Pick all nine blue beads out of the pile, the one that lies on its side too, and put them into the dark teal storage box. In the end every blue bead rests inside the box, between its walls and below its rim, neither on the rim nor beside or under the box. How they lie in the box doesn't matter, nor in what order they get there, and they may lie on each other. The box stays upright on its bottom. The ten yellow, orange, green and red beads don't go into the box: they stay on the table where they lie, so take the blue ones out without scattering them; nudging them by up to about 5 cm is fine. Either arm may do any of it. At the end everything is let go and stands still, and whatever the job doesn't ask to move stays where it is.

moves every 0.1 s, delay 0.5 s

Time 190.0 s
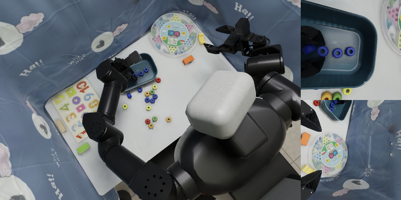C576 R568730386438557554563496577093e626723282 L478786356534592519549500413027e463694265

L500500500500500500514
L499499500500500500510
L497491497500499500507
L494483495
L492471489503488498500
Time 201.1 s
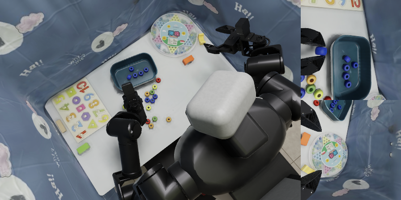C576 R568730386438557554563496577093e626723282 L472767330476577559593501537020e487723217

L493532526
L497523515
L499515507
L500507503
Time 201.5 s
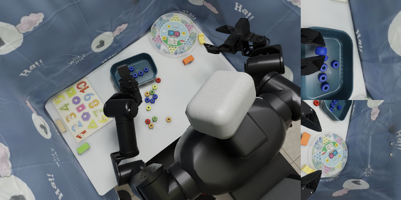C576 R568730386438557554563496577093e626723282 L466774353476576561593499537020e483722235

L500503500
L501499501
hold
hold
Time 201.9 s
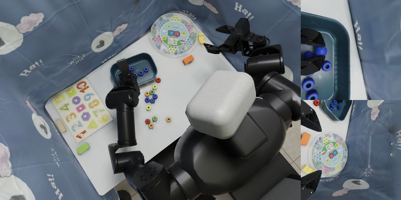C576 R568730386438557554563496577093e626723282 L464784361476576560593500537020e481719242

L500499500501500500514
L500499500501500500510
L501491498500500500507
L502484498
L512470488500503500509e492499490
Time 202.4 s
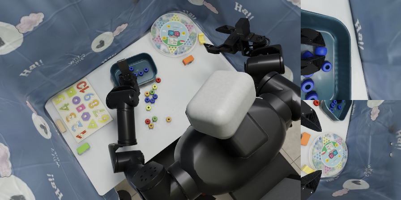C576 R568730386438557554563496577093e626723282 L464785360476576560593500537020e481719243

L523462477498506501509e492501483
L532468466497511503507
L540478460496514503500
L543490455494516503500
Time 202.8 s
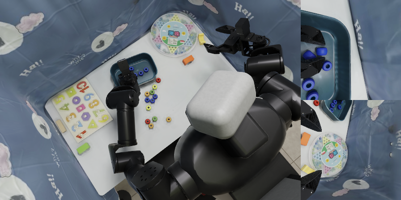C576 R568730386438557554563496577093e626723282 L465781360476576560593500537029e481719241

L545494456495518503500
L545501455495517504500e492498476
L547507455494515504500e493498478
L545514460495511502500
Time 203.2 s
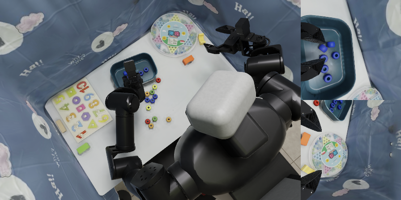C576 R568730386438557554563496577093e626723282 L478770347482579559597505523037e479720235

L542518465498508501500
L527518478499504500500
L517517490
L505509499e493497500
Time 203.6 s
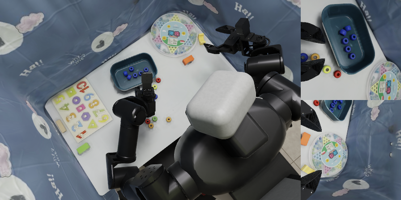C576 R568730386438557554563496577093e626723282 L496769329492583555599511499037e478721225

L502505497e493497501
L498501499
hold
hold
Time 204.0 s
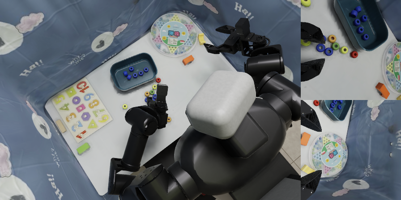C576 R568730386438557554563496577093e626723282 L508775321495584555599511492037e478721219

hold
L496511507
L494522513
L495524512
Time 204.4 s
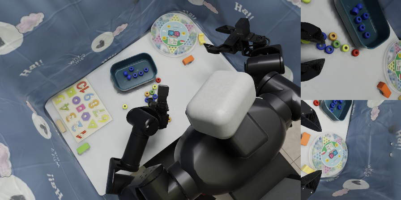C576 R568730386438557554563496577093e626723282 L509776320495584554599511492037e477720220

L499521510
L501514509
L502509507
L501505504500500500473
L501503502500500500473
L502501502500500500480
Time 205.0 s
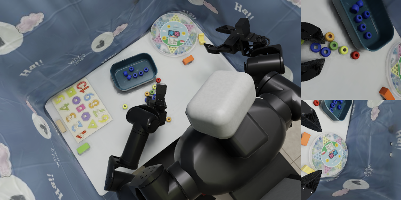C576 R568730386438557554563496577093e626723282 L506785325495584554599511492037e476720222

L502500501500500500484
L501500500500500500484
L501500500500500500484
hold
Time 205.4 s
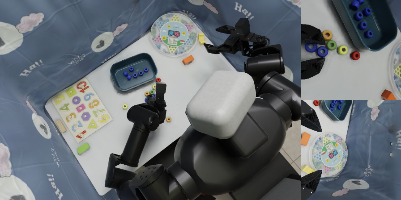C576 R568730386438557554563496577093e626723282 L506788327495584554599511492027e476720224

L500490501
L500481501
L494461515
L488449526
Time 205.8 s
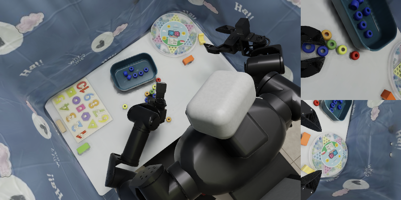C576 R568730386438557554563496577093e626723282 L507788327494584554599511492027e476720225

L476452547
L470466557
L465486560e475471551
L466498562e473465548
L465516554
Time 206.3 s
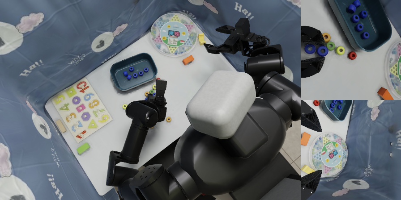C576 R568730386438557554563496577093e626723282 L505775330495585552599512491027e476719231

L469526549
L481532532
L487533520
L495527509
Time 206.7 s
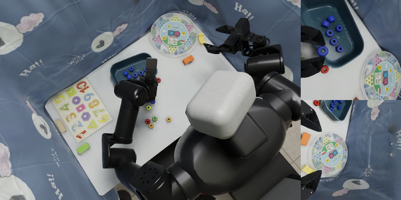C576 R568730386438557554563496577093e626723282 L493768354496584554599510492027e472712249

L498518502
L501507501
L501502501
hold
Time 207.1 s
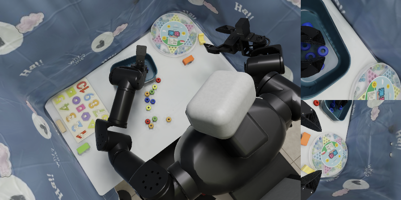C576 R568730386438557554563496577093e626723282 L483780370495584554599511493027e470704260

hold
hold
hold
hold
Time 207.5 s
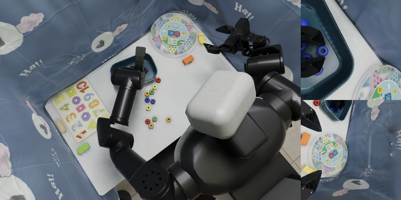C576 R568730386438557554563496577093e626723282 L483784370494584554599512493027e471704262

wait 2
L500499500500500500514
L500499499500500500510
L501491494500500500507
L502483488
L505470473498510501500
L508461459495520503500
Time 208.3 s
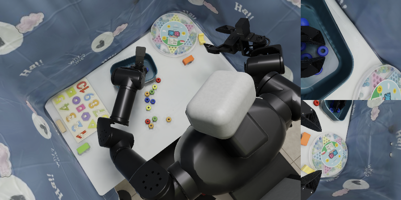C576 R568730386438557554563496577093e626723282 L483784370494584554599511492028e471704262

L506464457495527506500
L510473459494531507500
L510486456493533508500
L511491457493533508500
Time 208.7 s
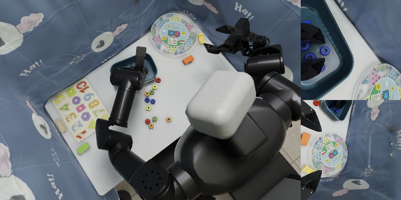C576 R568730386438557554563496577093e626723282 L485778364498585552598511486035e466702259

L513500452492533509500
L517505451492533508500
L520516448493527506500
L520523447495522505500
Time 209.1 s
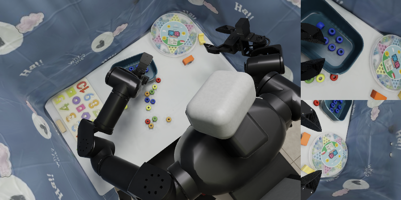C576 R568730386438557554563496577093e626723282 L490766347512590543582515445035e453690254

L517523460496512502500
L511519478498503501500
L504510492e502511496
L504504495
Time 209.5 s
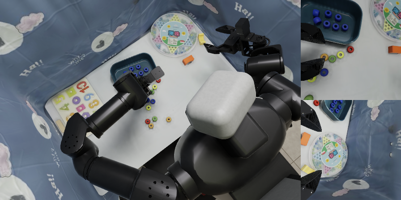C576 R568730386438557554563496577093e626723282 L497768329518595527549515414035e445677253

L502500499
hold
hold
hold
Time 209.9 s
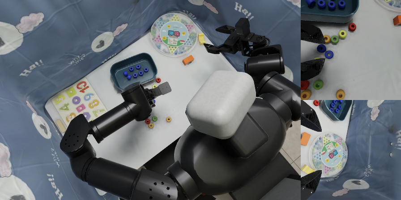C576 R568730386438557554563496577093e626723282 L502775318518596522539513409035e444677251

L501513497
L503525496
L505529497
L506525502
L504517504
L502512502
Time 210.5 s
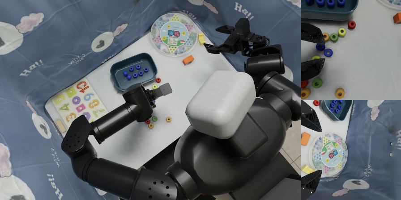C576 R568730386438557554563496577093e626723282 L502776319518596522539514409035e445680251

L501506502500500500475
L501504501500500500475
L501502501500500500481
L501502500500500500484
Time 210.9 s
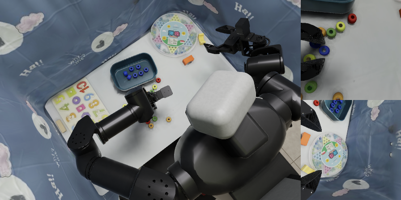C576 R568730386438557554563496577093e626723282 L504786318518596522539513409035e447684252

L501502500500500500484
L501502500500500500484
hold
hold
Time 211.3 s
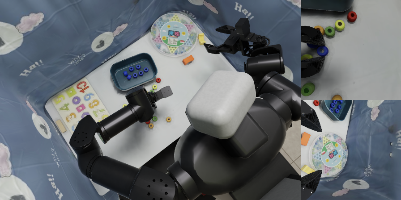C576 R568730386438557554563496577093e626723282 L504787319518596522539513409027e448684252

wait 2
L498493498
L496485497
L485467502
L476454508
L462456524
L456465533
L449480541e496484501
L447490544e501494506
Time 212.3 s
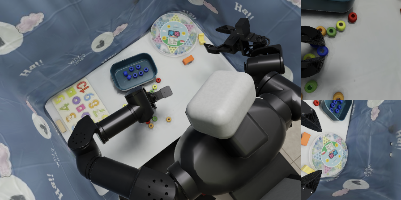C576 R568730386438557554563496577093e626723282 L502782317519596520539511409027e446680251

L451504544
L454512546
L460525540
L465534533
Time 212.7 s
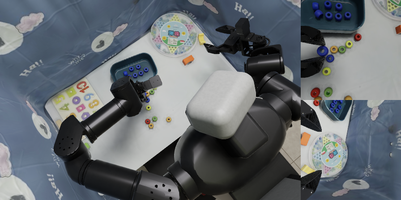C576 R568730386438557554563496577093e626723282 L486767329519596521538513408027e442671251

L478538519
L486535511e520525514
L495526505e514520508
L501517502
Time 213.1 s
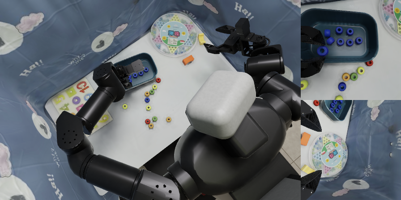C576 R568730386438557554563496577093e626723282 L468771347519596522539514409027e446673257

L501506502
L500501502
L500500502
hold
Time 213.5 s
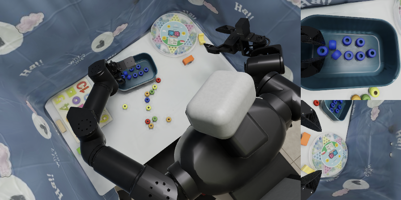C576 R568730386438557554563496577093e626723282 L461785353518596521539513409027e452679264

hold
hold
hold
hold
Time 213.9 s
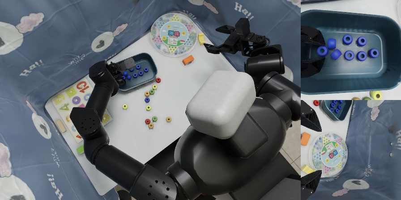C576 R568730386438557554563496577093e626723282 L461786353518596521540513409027e454682265

hold
L500499500500500500514
L500499500500500500510
L500490499500500500507
L501482499
L508465491498496498500
L516453482496491497500
L529459471494486495500
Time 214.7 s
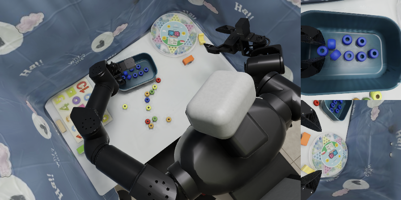C576 R568730386438557554563496577093e626723282 L461786353518596521540513409034e453681264

L540471461493482493500
L546490454491480492500e497519480
L547500453491480492500e504534481
L547511457494486493500
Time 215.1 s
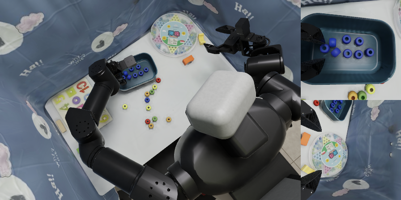C576 R568730386438557554563496577093e626723282 L464775349518596519546509412035e450678261

L541515463496491495500
L528515474497496497500
L519512485
L508505495
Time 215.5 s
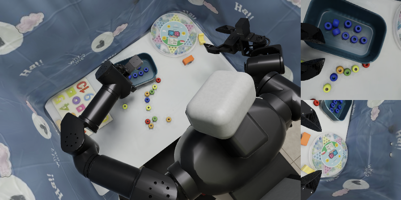C576 R568730386438557554563496577093e626723282 L481769331522597513571493430035e447680253

L504502497
hold
hold
L505511500
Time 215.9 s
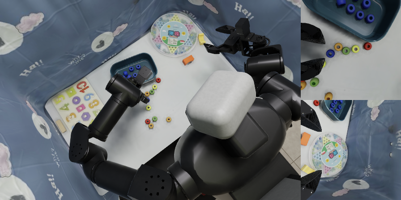C576 R568730386438557554563496577093e626723282 L492775321525596512576489436035e450690248

L509523501
L510528499
L507525499
L504517500
L503512499
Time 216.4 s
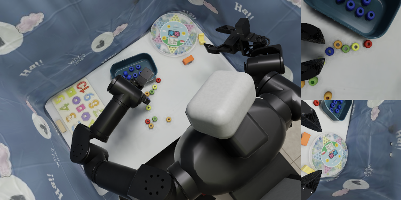C576 R568730386438557554563496577093e626723282 L493776321525596512575489435035e451692248

L501507500500500500475
L500505500500500500475e498496502
L500503499500500500481e497495502
L498503498500500500485
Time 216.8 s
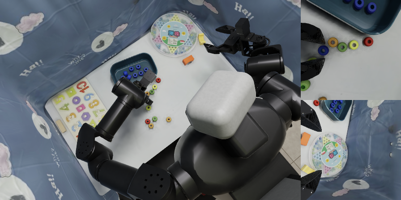C576 R568730386438557554563496577093e626723282 L497785321525596512575488435035e454695249

L497502497499499500485
L497502497499499501485
L497503497
L499503498
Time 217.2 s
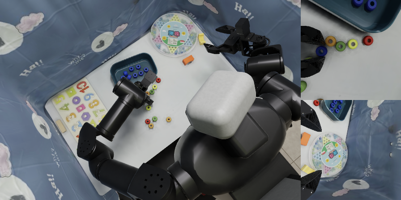C576 R568730386438557554563496577093e626723282 L498787322526596512575488435027e454696250

L499502498
L499502498
L499492499
L499482499
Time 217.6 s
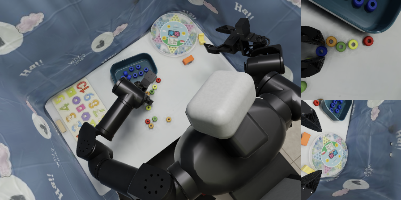C576 R568730386438557554563496577093e626723282 L497787322526596512575488435027e454695250

L499461514503497500490
L496445527506495500490
L495452550510491499490
L494466565512487499490
L494489567511485498490e517504523
L494505567511485498490e520506522
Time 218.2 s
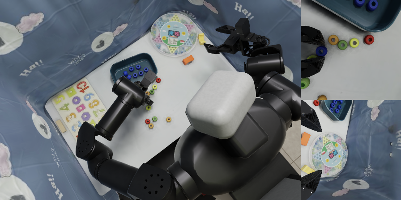C576 R568730386438557554563496577093e626723282 L497781321525596512577488437027e454694251

L491519561509487499490
L495525557508489499490
L497529542504493499490
L499529531501497499490
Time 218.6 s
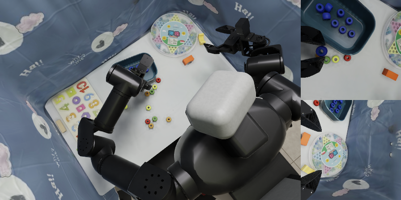C576 R568730386438557554563496577093e626723282 L494767345522592531586496449027e458694257

L498521517
L498513508
L499506504
L500501502
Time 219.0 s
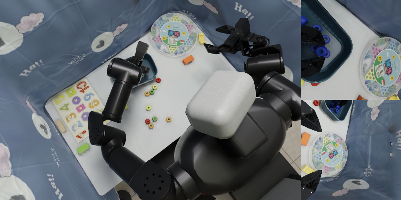C576 R568730386438557554563496577093e626723282 L491776368518588544593500463027e466697266

L501497502
L501497502
L501497502
L501497502
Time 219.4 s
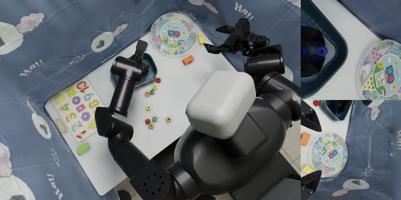C576 R568730386438557554563496577093e626723282 L491784372517588544593500464027e471697270

L501498502
L500498501
hold
hold
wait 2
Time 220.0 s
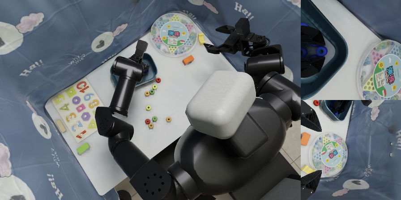C576 R568730386438557554563496577093e626723282 L491783373517588544593500464027e472697271

L500500500500500500514
L500499499500500500510
L500491495500500500507
L500484492
L502465484506500498500
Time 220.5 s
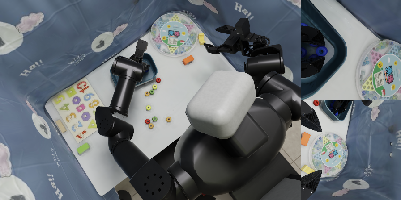C576 R568730386438557554563496577093e626723282 L491783373517588545593500464027e471696271

L505449477510500496500
L502448476510500496540
L502451481509500497540
L502466488505500499540
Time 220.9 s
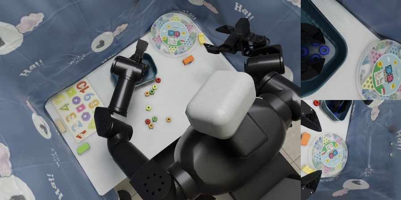C576 R568730386438557554563496577093e626723282 L491779371517588544593500464035e468697267

L501479494502500500530
L501491497500500499519
L500498499500500500510
hold
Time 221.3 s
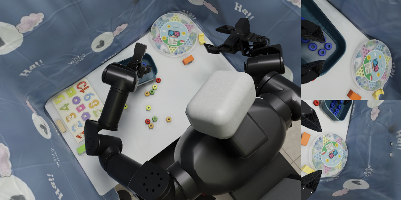C576 R568730386438557554563496577093e626723282 L492759362521581555593500464062e460699256

hold
hold
hold
hold
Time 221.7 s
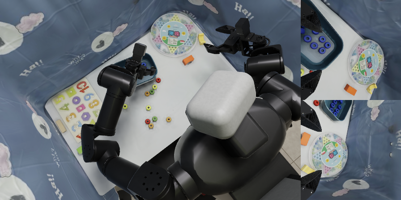C576 R568730386438557554563496577093e626723282 L493754361522580557593500464092e459699252

hold
hold
hold
hold
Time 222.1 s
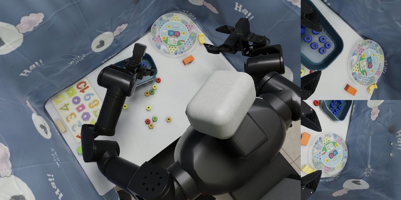C576 R568730386438557554563496577093e626723282 L493754361521580557593501464092e459699252

hold
hold
hold
hold
